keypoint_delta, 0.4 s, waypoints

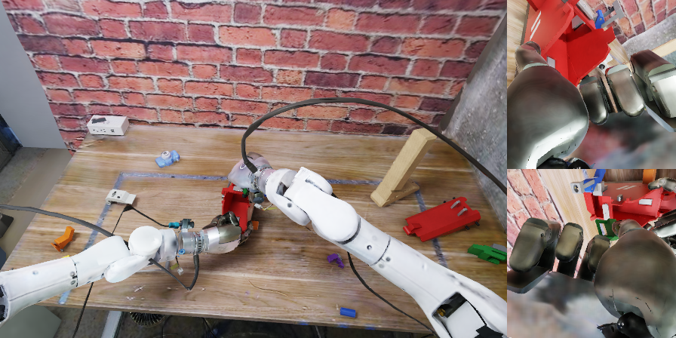R -18 662 532, 1 96 30, 55 24 -80, 9, tips 4 -152 240, 3 -168 242, 12 -136 156, 36 -137 150, 50 -146 133. L -59 809 549, 19 25 95, 98 0 -20, 74, tips -50 130 231, -50 219 227, -16 150 130, 6 152 125, 21 163 111. Camera 880, 0 74 68, 100 0 0

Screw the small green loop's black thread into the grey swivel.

R499493515523496509516491525t500500500r500500500 L499501499458502509543501492t500500500i500500500m500500500r500500500
